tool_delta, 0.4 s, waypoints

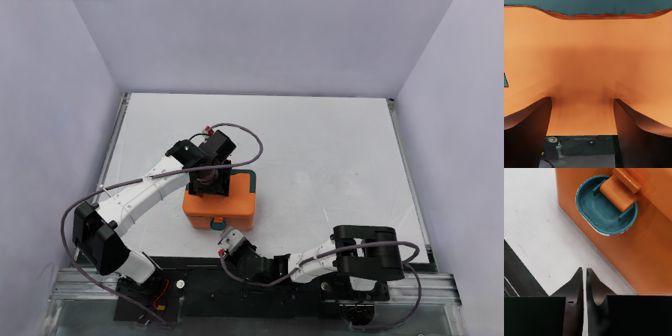R -73 909 285, -66 30 69, 68 -15 72, 0. L -117 809 399, 2 94 33, 100 -1 -5, 60. Camera 978, 0 86 51, 100 0 0

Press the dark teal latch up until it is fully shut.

R521497520492506518500 L498498511503500499501
